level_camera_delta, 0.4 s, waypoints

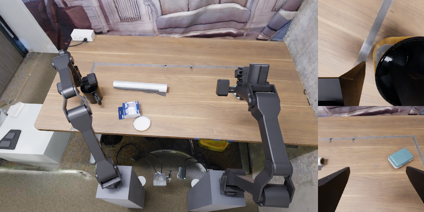R 310 633 475, 4 65 76, 100 0 -6, 86. L -412 818 582, -5 99 12, 94 0 35, 35. Camera 903, -1 86 51, 100 1 0

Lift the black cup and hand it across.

L498500500500500500465
